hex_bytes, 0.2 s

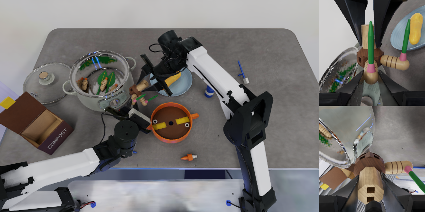R -67 563 382, -73 67 -14, 57 49 -66, 26. L -95 575 320, 6 24 97, 70 68 -22, 18. Camera 739, 0 88 47, 100 0 0

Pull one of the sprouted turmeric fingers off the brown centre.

8097F47FA8038227F9FFF8257E372D7DA78B822FFF
